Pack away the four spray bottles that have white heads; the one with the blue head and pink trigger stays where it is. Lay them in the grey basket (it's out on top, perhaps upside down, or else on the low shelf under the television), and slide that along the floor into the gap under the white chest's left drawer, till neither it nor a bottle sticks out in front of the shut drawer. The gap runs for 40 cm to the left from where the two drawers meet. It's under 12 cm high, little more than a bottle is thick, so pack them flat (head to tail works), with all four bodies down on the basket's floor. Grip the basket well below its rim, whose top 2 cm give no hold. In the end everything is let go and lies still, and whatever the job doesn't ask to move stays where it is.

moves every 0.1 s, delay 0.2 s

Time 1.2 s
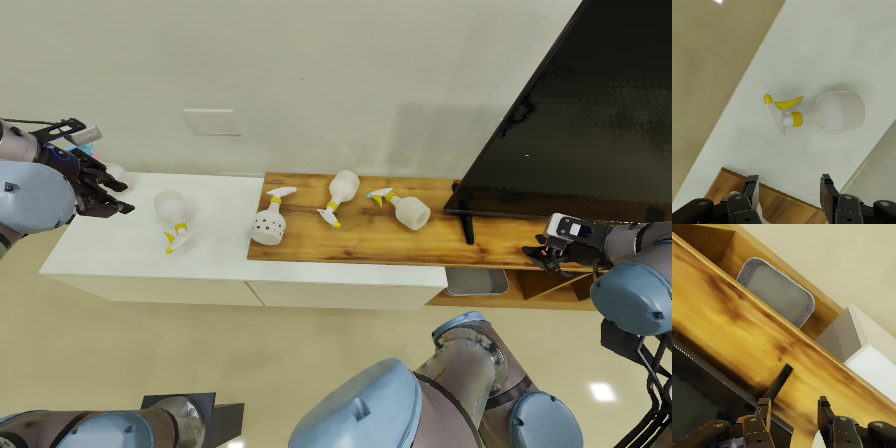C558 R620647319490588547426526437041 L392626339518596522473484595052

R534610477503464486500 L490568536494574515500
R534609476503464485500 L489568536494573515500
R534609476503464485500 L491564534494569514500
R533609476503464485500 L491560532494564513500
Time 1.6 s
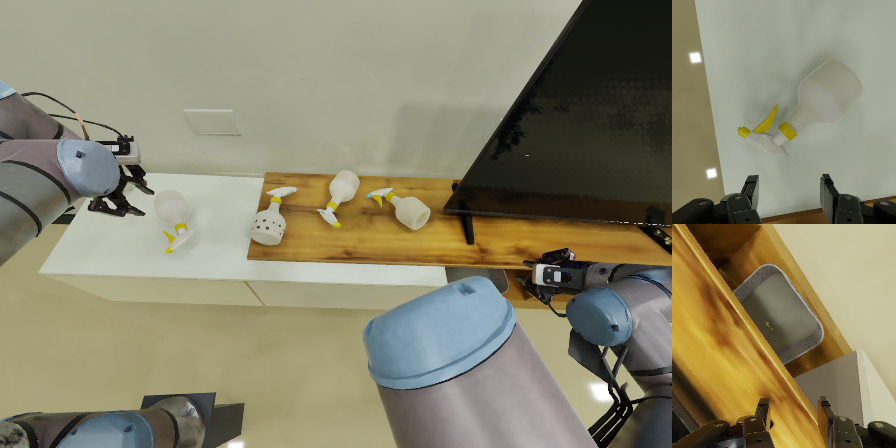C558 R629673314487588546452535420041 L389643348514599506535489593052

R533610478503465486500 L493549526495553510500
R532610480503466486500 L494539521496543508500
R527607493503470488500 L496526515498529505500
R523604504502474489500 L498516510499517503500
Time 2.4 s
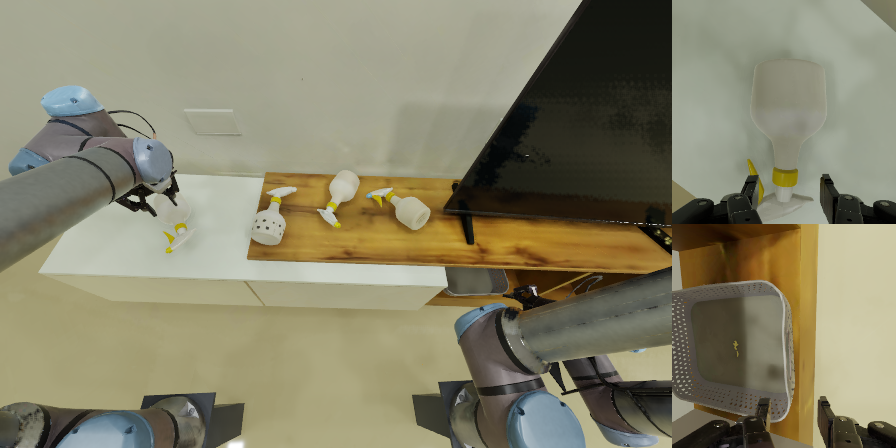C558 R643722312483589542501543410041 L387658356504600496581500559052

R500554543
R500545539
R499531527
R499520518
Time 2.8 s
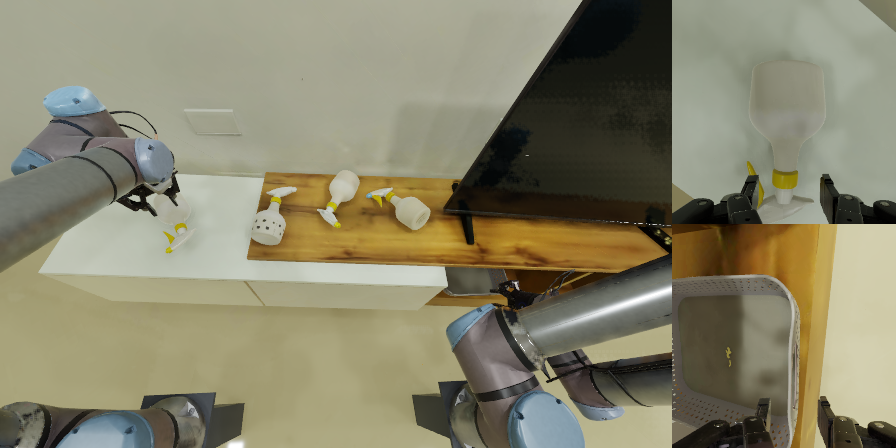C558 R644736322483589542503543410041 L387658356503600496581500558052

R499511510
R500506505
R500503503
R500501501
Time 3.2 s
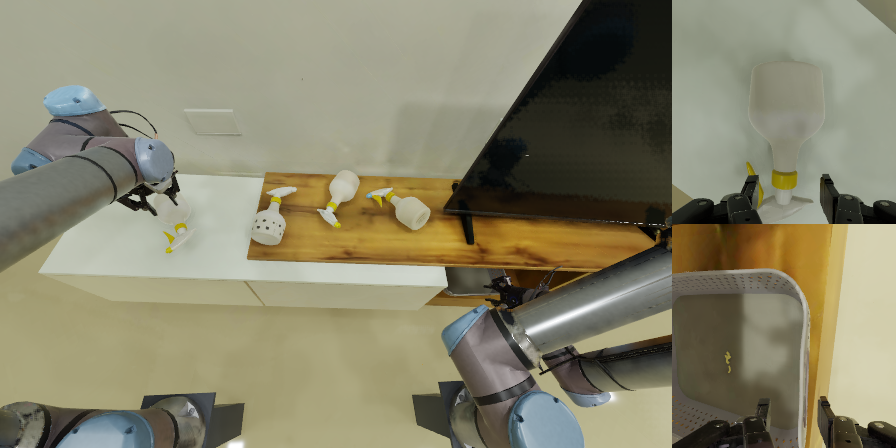C558 R644739325483589542503543410041 L387658356503600496581500558052

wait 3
R498507502499501500500 L500509499
R496513503497501500500 L500518499
R494523506495501499490 L500535498500501500500
R493531507494501499490 L499550498
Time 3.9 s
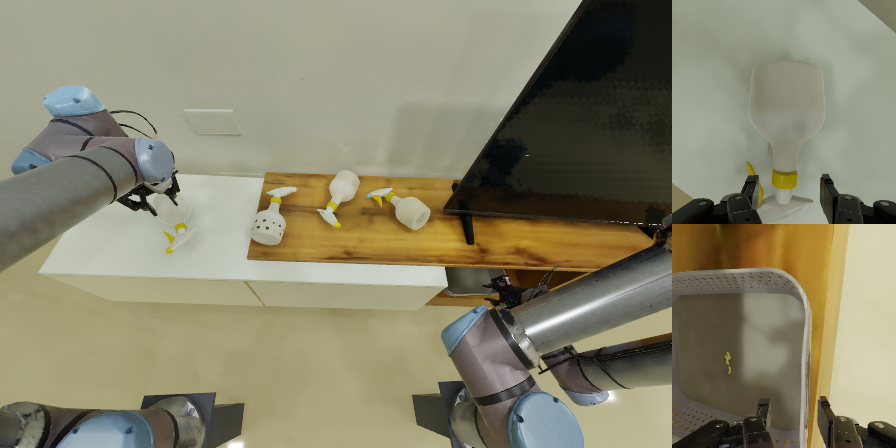C558 R643740326483589542503543410041 L387659356503600496581500558052

R495535509494501499490 L500554497
R496536510495500500490 L500553497
R498536510495500500500 L500546497
R499536510496500500500 L500540498
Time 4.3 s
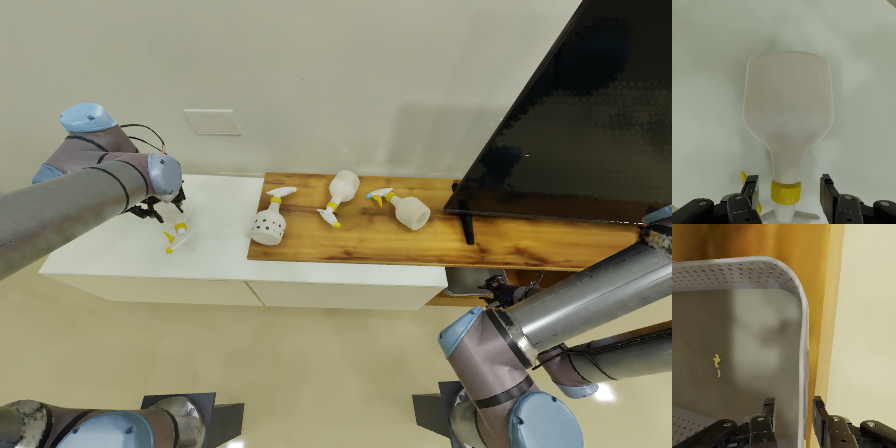C558 R642749328483591537502538408030 L387671356503600496582500558052

R500533509496500500500 L500529498500500501460
R500530508496500500500 L500520499500500501460
R500522506497500500470 L500512499500500501460
R500515504498500500470 L500507499
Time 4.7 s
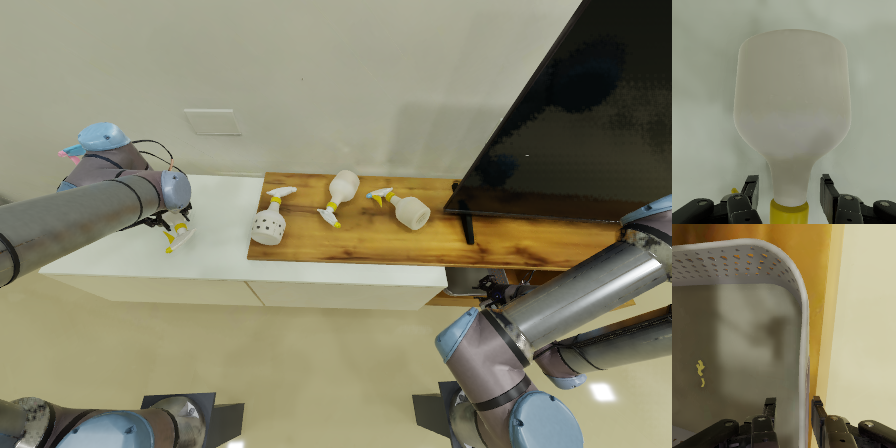C558 R642756330483592535502536407030 L387678355503600496582500558052

R500509502499500500470 L500504499500500500472
R500505501 L500503499500501500479
R500502500500500500482 L500492500500501500479
L500482500500501500479
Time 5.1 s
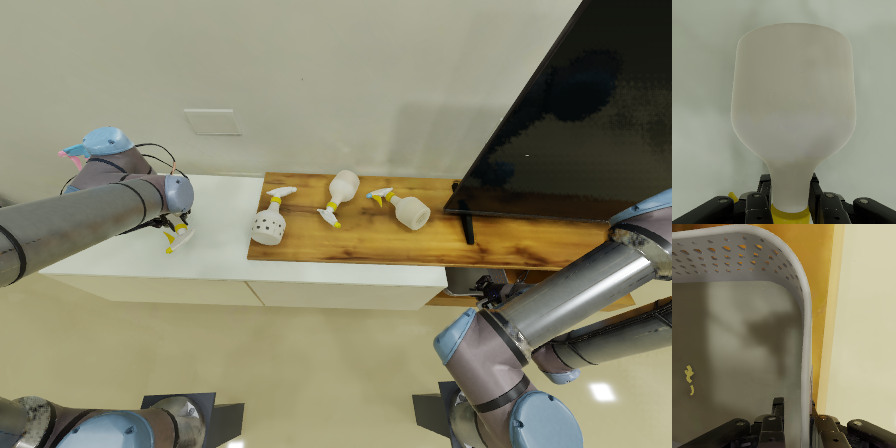C558 R642759331483593533502534406005 L387680355503600496582500558031

R501496493 L497461501
R501492486 L495440503
R505487473500498500496 L478431502502497501490
R510483462500497499496 L461427499503495502490
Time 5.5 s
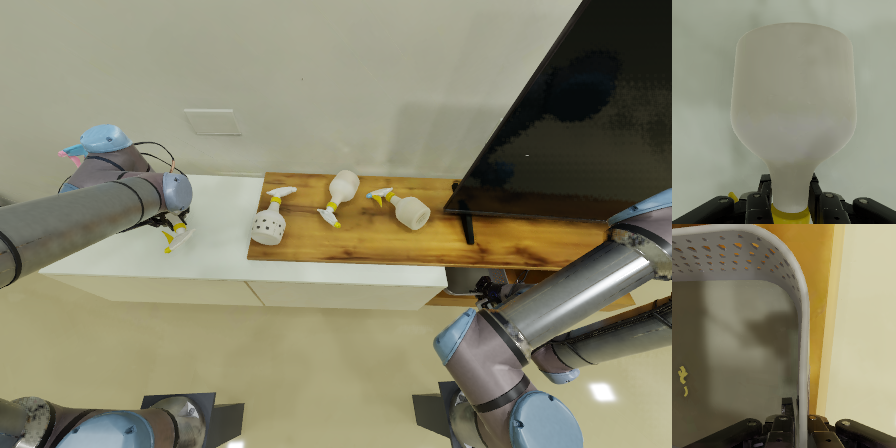C558 R642759330483593533502534406004 L387673355503600496582500557031

R518476443500494499496 L443440496504493504490
R524472426500491500496 L430454493505491505490
R532465413499484499496 L422467491506490505490
R539459406499478499496 L417476490506490506490
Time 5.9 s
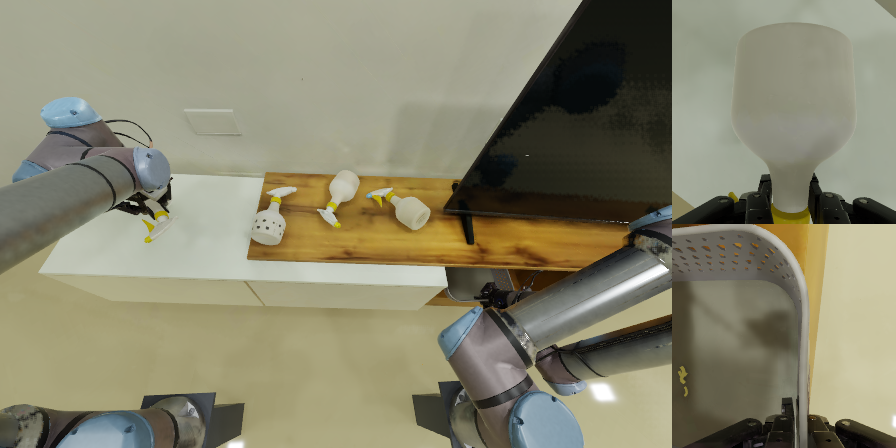C558 R646754318482593532507534406004 L375659355500600498579501561031

R547452410499468499496 L415481489507490506490
R553447417499459498496 L414484489507490506490
R557444431498451498496 L413485489507490506490
R561443444498445497496 L413485489507489506490
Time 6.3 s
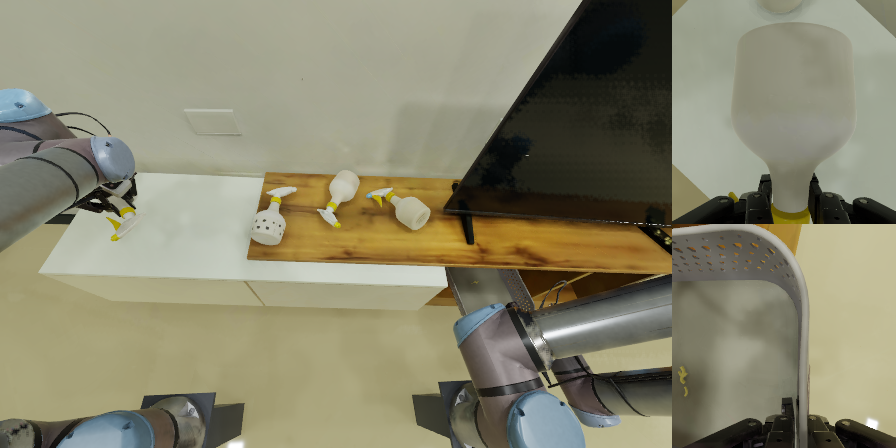C558 R657744297476594526530532410004 L355655352495600503573501568031

R562442456498442497496 L413487489506489506490
R563441464497440497496 L412487489506489506490
R563438470497440497496 L414487489506490506490
R562435475497439497496 L416487489506490506490
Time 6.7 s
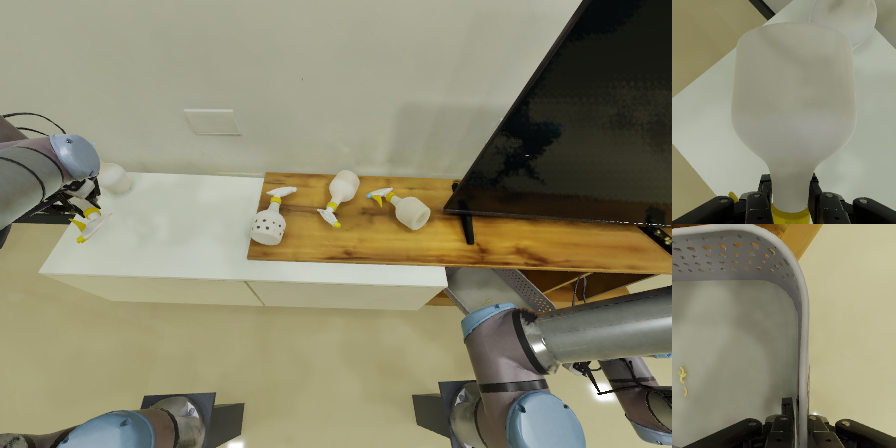C558 R670733286470595513564530429004 L337652350491599507568501573031

R560425481497441497496 L427489490506491505490
R559415487497443498496 L438490492505493504490
R550403497498452498496 L456492494503495503490
R542393506498460499496 L472494496502497502490
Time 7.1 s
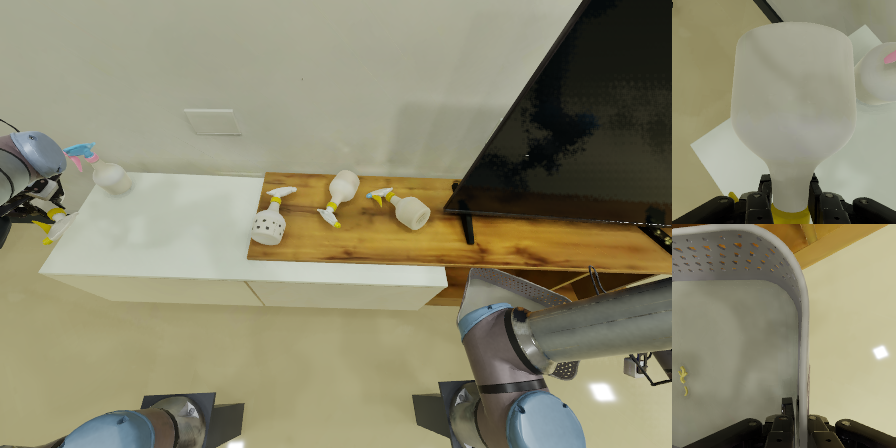C558 R685718280471595496591527468004 L318650347485598511562501579031

R526387519499474500496 L484496498
R514384528499485501496 L492497499
R498384536499495502496 L495497500
R486384541500501502496 L497497500
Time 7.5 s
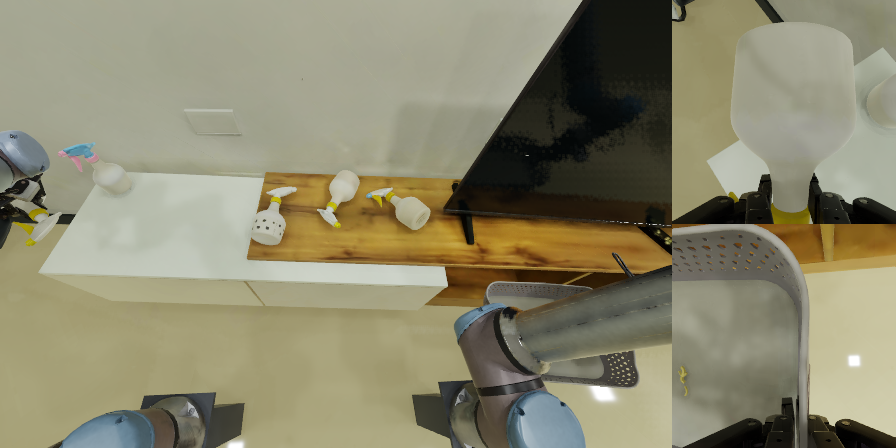C558 R694693283474596486597526497004 L312649346484598512560500580031

R470388544500505503496 L498497500
R458392545500506503496 L499498500
R443400544500506503496
R431407543500505502496
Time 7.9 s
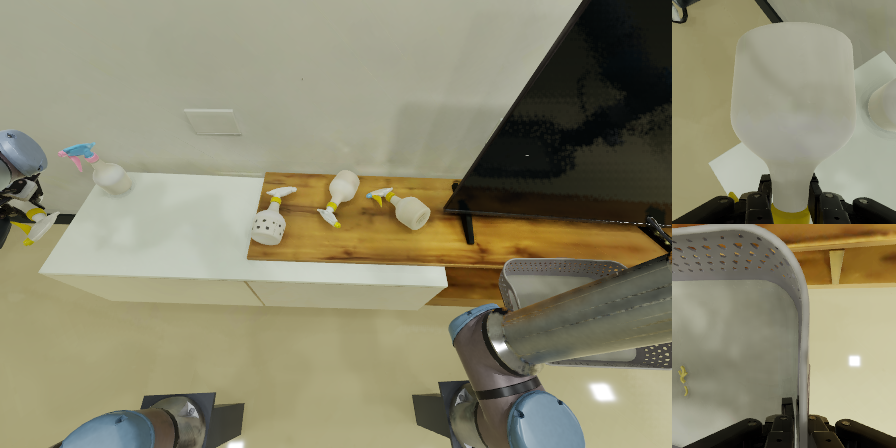C558 R691666293472595486596528496004 L311648346483598512560500580031

R424420539500504502496
R420431535
R429447528
R440459521
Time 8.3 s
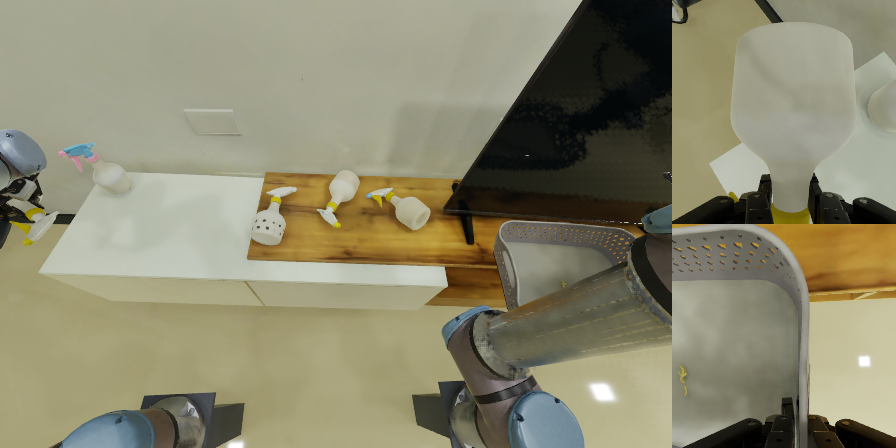C558 R675645303469594487595530492004 L311648346483598512560500580031

R459473513
R474483508
R485491504
R492495502
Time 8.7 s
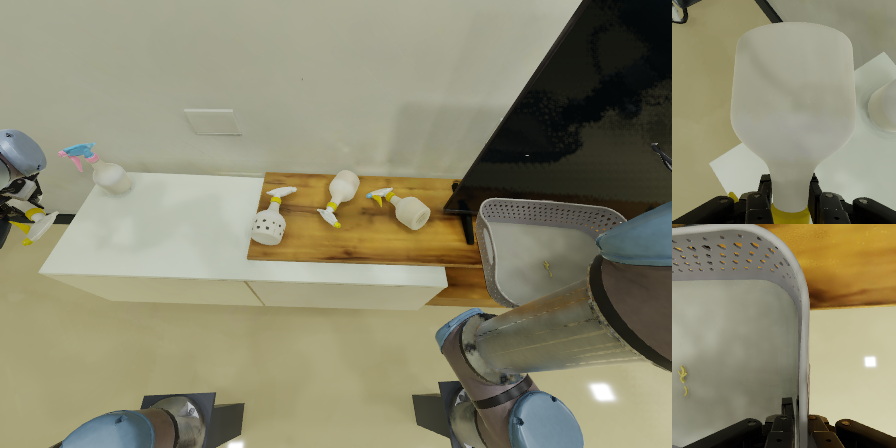C558 R662636308469594487595530491004 L311648346483598512560500580031

R496497500
R497498500
R498499499
hold
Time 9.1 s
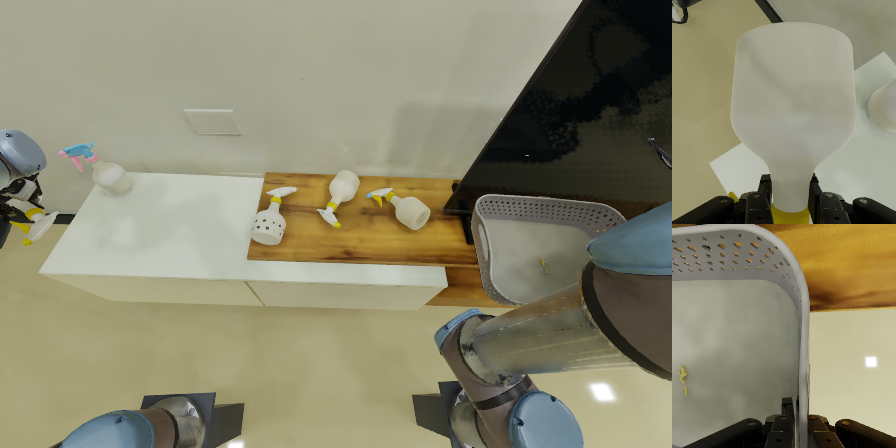C558 R660634308469594487595530491004 L311648346483598512560500580031

hold
hold
hold
hold
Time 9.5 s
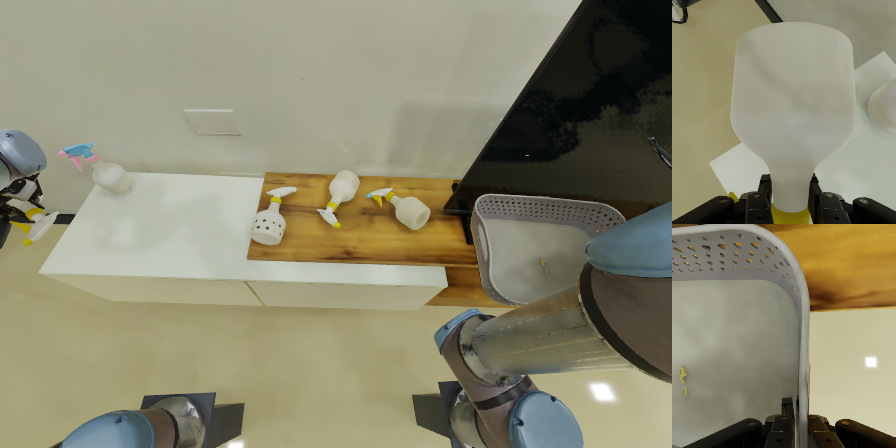C558 R659634308469594487595530491004 L311648346483598512560500580031

hold
R492499501
R482498503
R460496506
R439494508499500501496
R414493510
R395492512
R380493512499499500496
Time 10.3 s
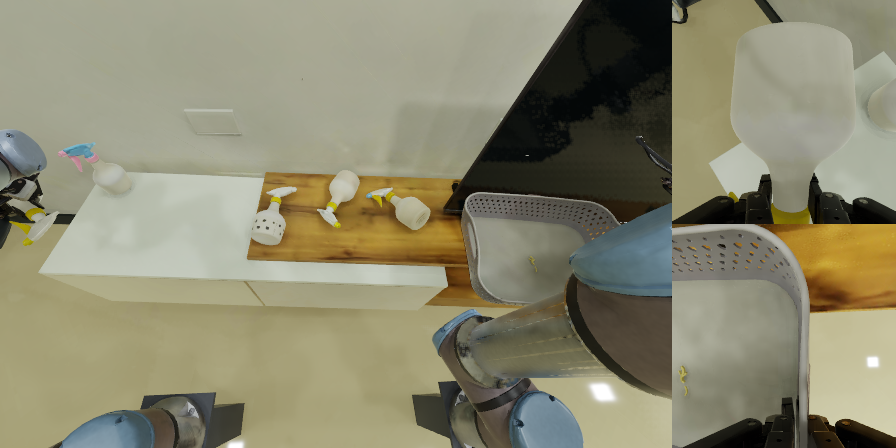C558 R646633310468594487595531491004 L311648346483598512560500580031

R370495511
R365498509
R362500508
R361502506
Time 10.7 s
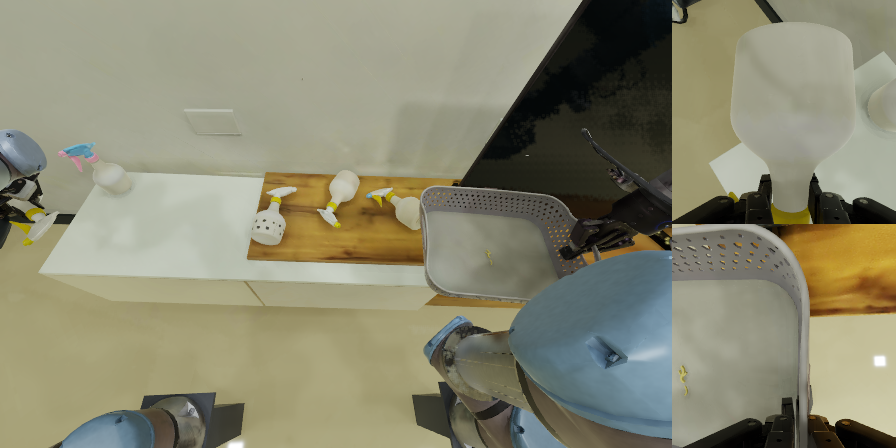C558 R616632313469594486595530491004 L311648346483598512560500580031

R360504504
R360505503
R360506502
R359507502
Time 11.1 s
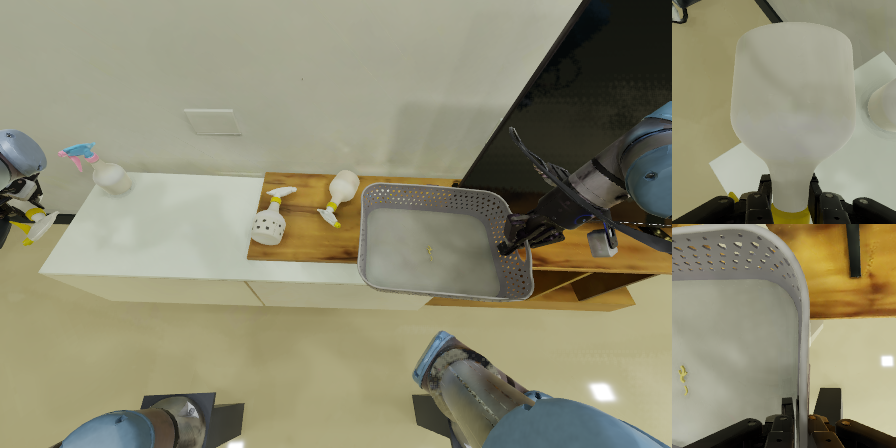C558 R583633315469594486595530492004 L311648346483598512560500580031

R359507502
R359507502
R358507502
R358507501
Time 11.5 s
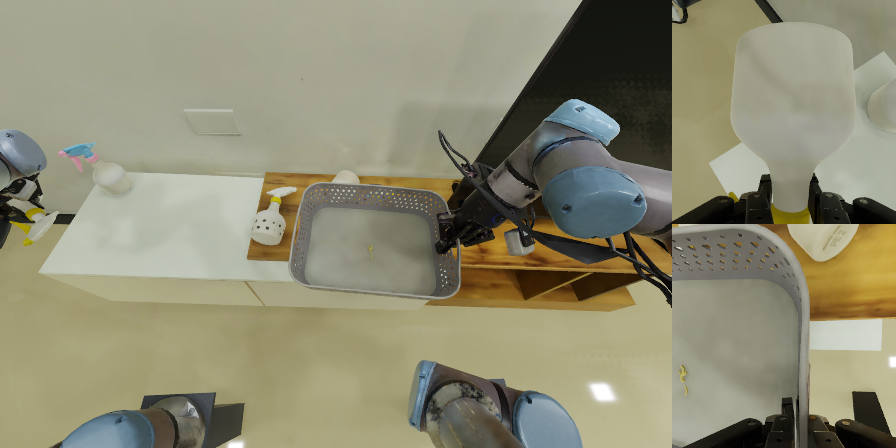C558 R553634316469594486595530492004 L311648346483598512560500580031

R358506502
R357506502
R357507502
R357507502
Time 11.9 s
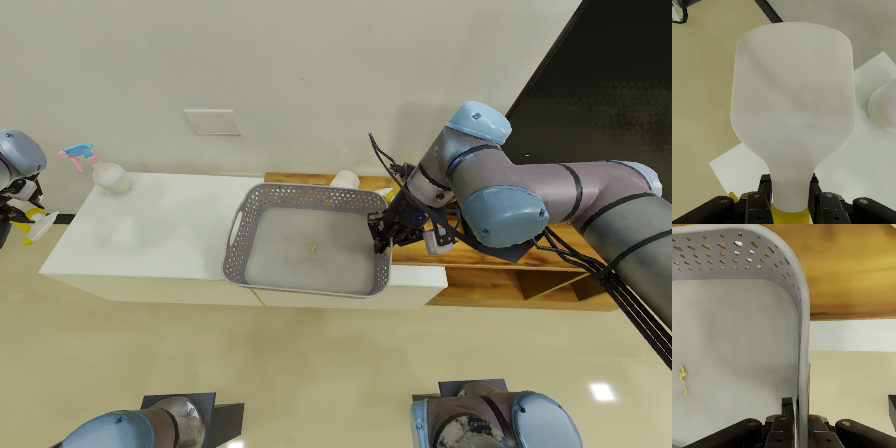C558 R516636317469594486595530492004 L311648346483598512560500580031

R357508502
R358512506
R359517510
R363528520
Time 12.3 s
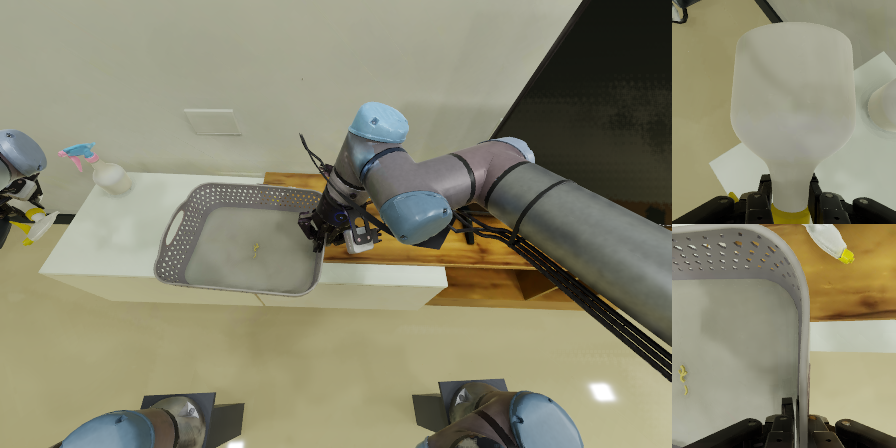C558 R482638318469594486595530492004 L311648346483598512560500580031

R368538528500501501496
R377552540501502501496
R385562549
R396570555502502500496
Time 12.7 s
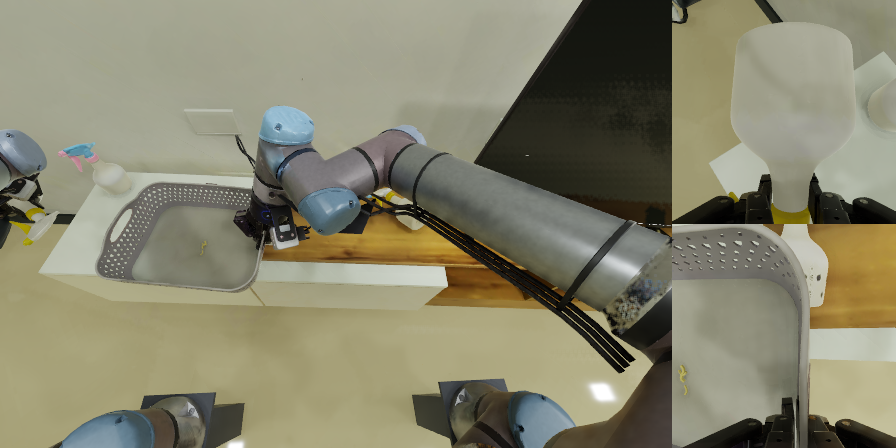C558 R450646324468594486595531491004 L311648346483598512560500580031

R404574559
R421572552502502500496
R436569544
R455559531
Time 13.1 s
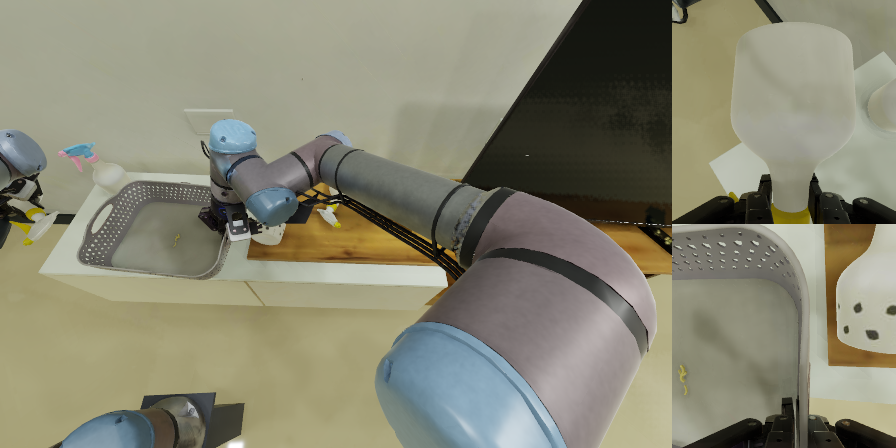C558 R429661336468594487595531490004 L311648346483598512560500580031

R471551520
R483542512
R490535506
R494524503
